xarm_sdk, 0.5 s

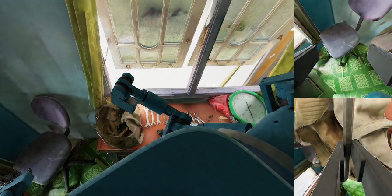R 535 -168 173, 19 13 -97, -83 -51 -24, 11. L 531 429 68, 73 3 -68, 3 -100 -2, 72. Base. Head -33 50. Camera 53 -34 874, 54 -34 -77, -54 -84 0
right.set_servo_cartesian([534.7, -167.6, 172.8, -166.4, 0.6, -58.2])
right.set_gripper_position(128)
left.set_servo_cartesian([531.1, 429.3, 67.6, -178.3, -47.0, 0.4])
left.set_gripper_position(850)
base.move(0.0, 0.0, 0.0)
head.move(-32.9, 49.9)

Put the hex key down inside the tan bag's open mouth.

right.set_servo_cartesian([575.3, -95.1, 157.6, -165.7, 0.1, -54.5])
right.set_gripper_position(0)
left.set_servo_cartesian([531.0, 429.4, 67.5, -178.3, -47.0, 0.3])
base.move(0.0, 0.0, 0.1)
